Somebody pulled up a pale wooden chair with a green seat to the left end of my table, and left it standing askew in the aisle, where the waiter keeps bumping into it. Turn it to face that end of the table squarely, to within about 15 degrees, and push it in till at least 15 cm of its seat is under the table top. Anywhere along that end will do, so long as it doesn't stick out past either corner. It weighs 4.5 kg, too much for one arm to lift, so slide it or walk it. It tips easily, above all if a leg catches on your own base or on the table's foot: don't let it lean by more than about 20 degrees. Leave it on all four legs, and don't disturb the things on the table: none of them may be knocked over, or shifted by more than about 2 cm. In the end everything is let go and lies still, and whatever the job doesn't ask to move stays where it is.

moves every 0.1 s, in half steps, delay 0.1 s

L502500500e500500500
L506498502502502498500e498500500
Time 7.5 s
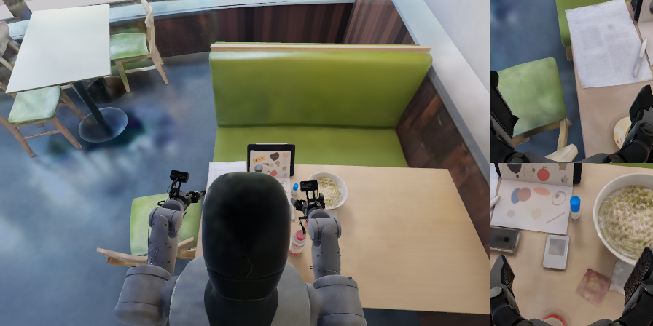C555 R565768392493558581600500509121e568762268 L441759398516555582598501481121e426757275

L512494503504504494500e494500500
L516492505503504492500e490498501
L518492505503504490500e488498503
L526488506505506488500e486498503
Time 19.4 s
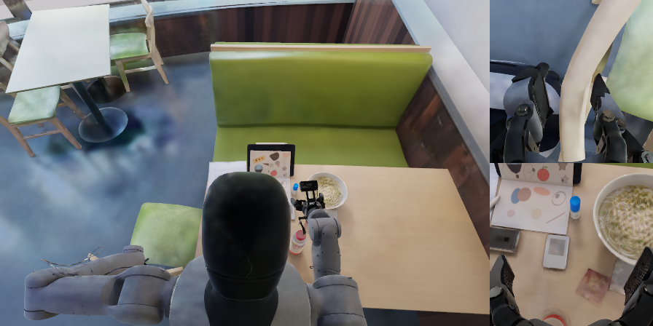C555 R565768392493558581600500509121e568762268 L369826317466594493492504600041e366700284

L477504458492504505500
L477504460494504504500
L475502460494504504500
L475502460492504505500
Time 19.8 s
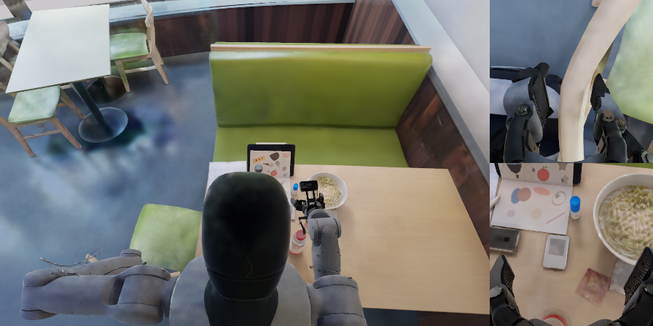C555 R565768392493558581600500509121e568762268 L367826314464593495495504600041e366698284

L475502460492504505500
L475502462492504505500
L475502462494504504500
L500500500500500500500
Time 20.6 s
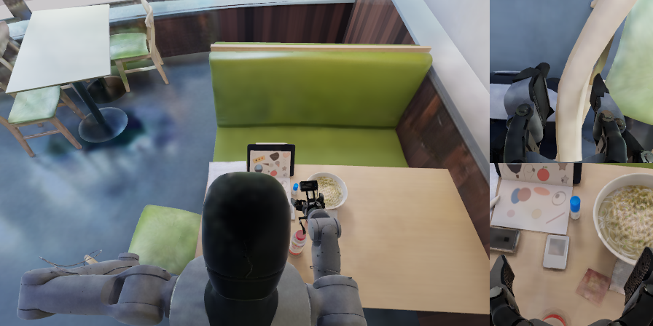C555 R565768392493558581600500509121e568762268 L365826312463593496498503600039e366696284

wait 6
L498500494498502502500
L495502488498504502500
L493502484496506502500
L492504478494506504500
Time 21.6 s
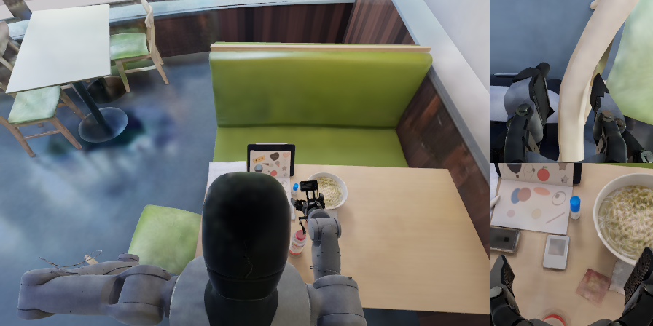C555 R565768392493558581600500509121e568762268 L364826312463593497500503600039e366696284

L490504473494504504500
L488504469492504505500
L483504463492504505500
L481504459492506505500
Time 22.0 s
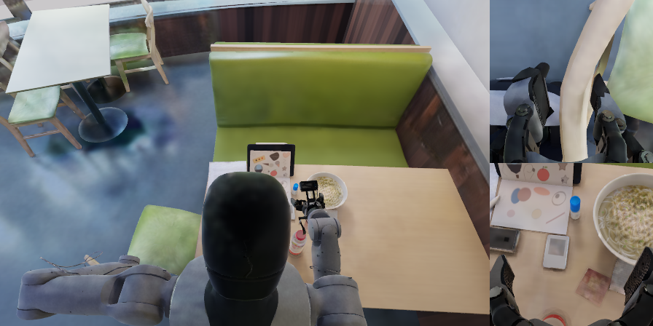C555 R565768392493558581600500509121e568762268 L363826312461592499504503600040e366696284

L479504457492506505500
L479504459492504505500
L479504461494504504500
L479502461494504504500
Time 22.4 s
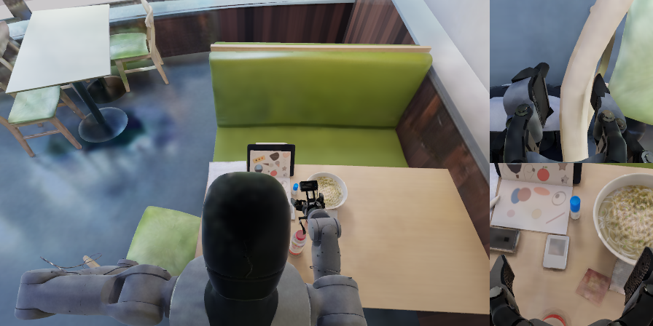C555 R565768392493558581600500509121e568762268 L361826309459591500508504600041e366696283

L479502459492504505500
L479502459492504505500
L479502461494504504500
L477502462494504504500
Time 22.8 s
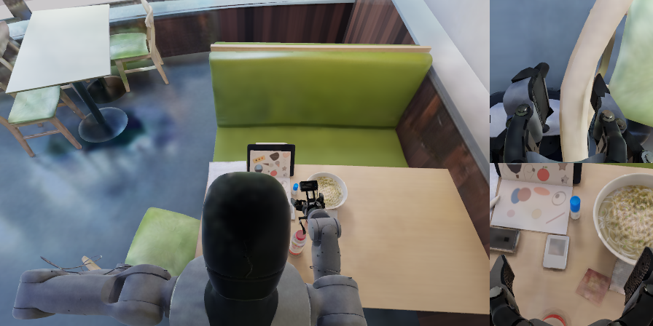C555 R565768392493558581600500509121e568762268 L359826306458591502512504599041e365695283

L477502460492504505500
L475500462492504503500
L475500462494504502500
L473500462494504504500
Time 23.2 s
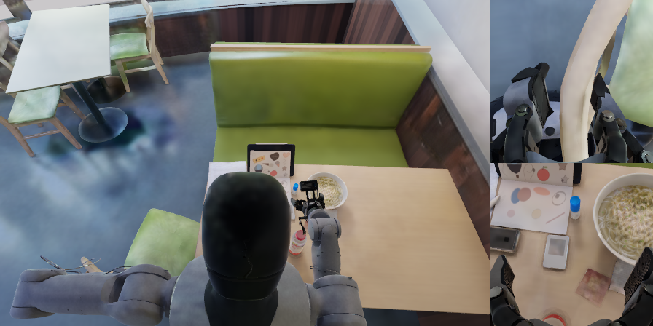C555 R565768392493558581600500509121e568762268 L357826303458591503516504599041e365693283

L473500464494504504500
L473500464494504504500
L471500464494506504500
L471500464494504504500
